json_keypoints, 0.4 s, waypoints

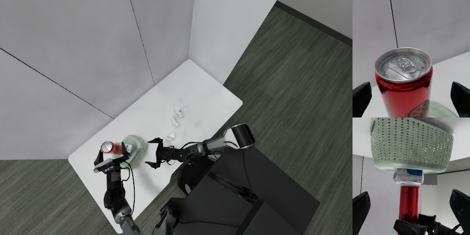R 305 164 169, 64 59 -50, -68 73 -1, 99. L 433 278 243, 88 -35 -32, -39 -92 -7, 99. Camera 188 69 875, 22 -21 -95, -68 -73 0
{"right": {"points": [229.2, 93.3, 229.3, 345.9, 120.0, 169.4, 264.9, 207.1, 168.5]}, "left": {"points": [326.9, 319.8, 280.8, 409.5, 223.2, 238.4, 455.8, 332.4, 246.9]}}

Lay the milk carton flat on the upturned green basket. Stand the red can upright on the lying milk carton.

{"right": {"points": [228.6, 92.6, 231.3, 345.2, 118.8, 170.7, 264.3, 206.9, 171.0]}, "left": {"points": [312.2, 328.0, 275.3, 391.1, 229.4, 229.9, 440.3, 338.7, 236.6]}}
